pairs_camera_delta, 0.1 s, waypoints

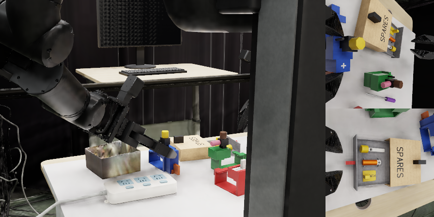R 253 60 1273, -48 87 5, -28 -21 94, 31. L 14 118 1092, 73 42 54, 52 19 -84, 60. Camera 400, 0 -98 -21

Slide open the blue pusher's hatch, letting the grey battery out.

R: position x=-20 y=+4 z=-20 rotation rx=+0.1 ry=-0.3 rz=-0.2 grip=-6 | L: position x=+0 y=-20 z=-4 rotation rx=+0.1 ry=+0.0 rz=-0.1 grip=-41
